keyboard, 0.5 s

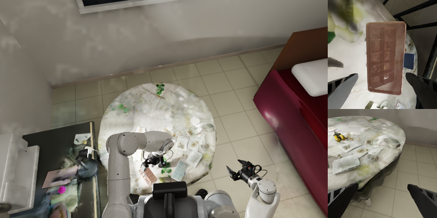R 397 1186 368, -38 57 73, 89 0 46, 82. L -115 1258 374, -42 83 -36, -64 -55 -53, 82. Camera 1309, -1 84 54, 100 1 0

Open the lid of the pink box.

L> a9 s4 i19 l23
